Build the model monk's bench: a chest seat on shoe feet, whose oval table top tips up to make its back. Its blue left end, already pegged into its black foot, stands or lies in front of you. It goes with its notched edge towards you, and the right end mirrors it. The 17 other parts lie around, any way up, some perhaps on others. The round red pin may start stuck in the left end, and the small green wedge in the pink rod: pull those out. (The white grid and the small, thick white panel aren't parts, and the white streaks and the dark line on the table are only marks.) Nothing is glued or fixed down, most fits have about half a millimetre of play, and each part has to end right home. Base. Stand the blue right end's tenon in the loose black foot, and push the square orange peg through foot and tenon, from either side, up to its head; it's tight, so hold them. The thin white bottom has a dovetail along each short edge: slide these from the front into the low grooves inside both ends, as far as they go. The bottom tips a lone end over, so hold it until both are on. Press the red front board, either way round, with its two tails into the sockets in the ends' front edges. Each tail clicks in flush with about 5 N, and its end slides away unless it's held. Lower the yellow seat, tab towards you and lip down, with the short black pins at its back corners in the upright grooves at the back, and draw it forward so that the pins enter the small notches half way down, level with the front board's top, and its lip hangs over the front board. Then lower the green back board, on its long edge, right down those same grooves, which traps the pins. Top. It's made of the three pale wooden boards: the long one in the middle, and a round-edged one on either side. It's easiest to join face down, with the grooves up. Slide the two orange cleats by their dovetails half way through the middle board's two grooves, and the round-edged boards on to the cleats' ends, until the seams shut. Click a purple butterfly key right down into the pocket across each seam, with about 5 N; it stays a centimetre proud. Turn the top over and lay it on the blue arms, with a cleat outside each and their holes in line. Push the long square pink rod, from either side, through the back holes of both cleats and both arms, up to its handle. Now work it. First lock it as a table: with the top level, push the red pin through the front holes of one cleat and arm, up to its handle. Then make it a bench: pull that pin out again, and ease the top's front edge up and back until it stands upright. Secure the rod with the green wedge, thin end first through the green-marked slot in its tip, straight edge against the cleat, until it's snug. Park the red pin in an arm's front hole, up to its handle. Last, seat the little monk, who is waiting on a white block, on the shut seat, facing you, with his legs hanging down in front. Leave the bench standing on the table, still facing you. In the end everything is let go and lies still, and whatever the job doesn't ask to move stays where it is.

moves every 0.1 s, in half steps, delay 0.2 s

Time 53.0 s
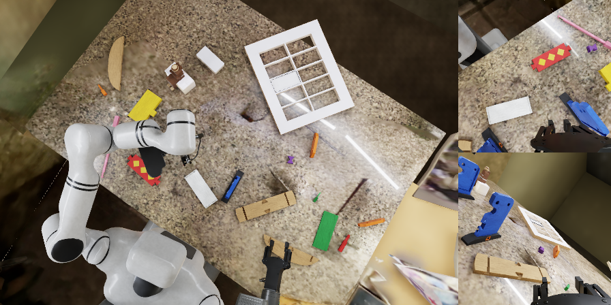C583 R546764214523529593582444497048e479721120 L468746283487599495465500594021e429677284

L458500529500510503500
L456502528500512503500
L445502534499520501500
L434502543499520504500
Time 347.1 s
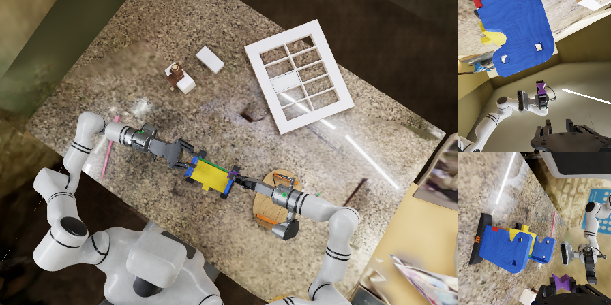C583 R509738265422553534443418498025e566709187 L482727276593486465529467590030e378741258

R550546477481508467490 L496502502
R548546479484506467490 L496502502
R548546479483506468490 L495502503
R548546479483506468490 L499502501
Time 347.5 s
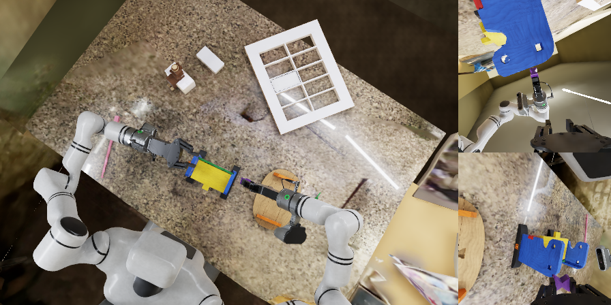C583 R519748260438573529427433513025e568702187 L481727276593486465529467590030e378741258

R548546479481506467490
R546548479481506467490
R544546481483506468490 L501502499
R543550479483506468490 L504502498
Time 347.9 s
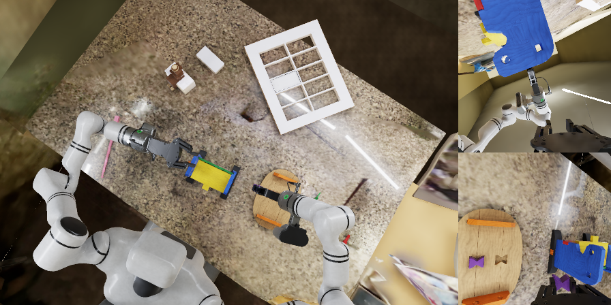C583 R529759256459589520415454525025e568697188 L481727276593486465528467590030e378741258

R541552481483506468490 L504502498
R533552484483504468490e486510536
R525548487484504473490e485516538
R511536491489502482490 L503500497
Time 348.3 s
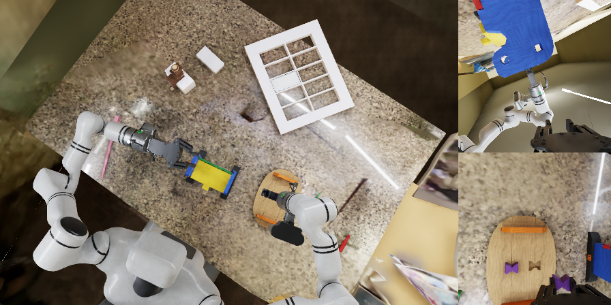C583 R538770251481598509409479535025e566695193 L481727276593486466528467590030e378741258

R507530495492500488490 L504500498
R505528497494500489490
R505524497495502490490
R504520498495502493490
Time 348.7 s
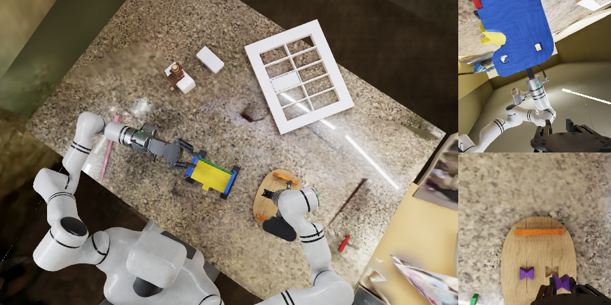C583 R541778249495600502408494538025e564697199 L482727276593486466528467590030e378741258

R503514500
R499512501 L501502499
R499512501
R500514500 L501500499
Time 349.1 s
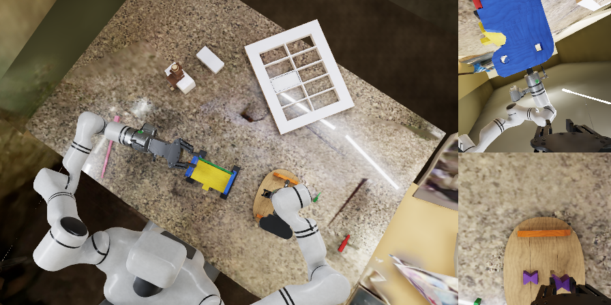C583 R542781249499600499408499539025e563699201 L482727276593486466528467590030e378741258

R500514500
R500512500
R500508500
hold
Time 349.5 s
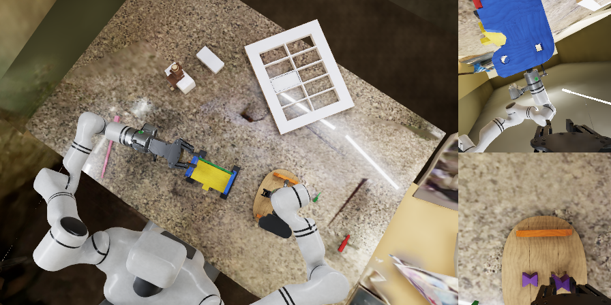C583 R542784249499600499408499540025e563700201 L482727276593486466528467590030e378741258

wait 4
R499502499
R499506499501500499490
R499506499
hold
